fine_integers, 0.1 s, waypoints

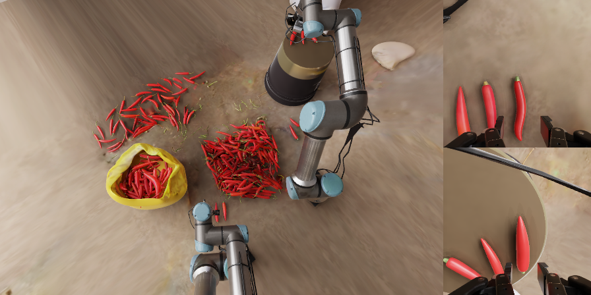R 713 -660 403, 21 -29 -93, 87 49 4, 35. L 278 272 67, 1 -1 -100, 62 79 0, 49. Camera 200 232 1328, 24 -19 -95, -61 -79 0
71324,-66020,40337,14165,24177,-2118,3542,27780,27228,6684,10244,29548,-38,4944

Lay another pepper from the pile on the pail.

71320,-66018,40337,14187,24192,-2126,3571,28982,28818,7633,9023,29929,-30,4954
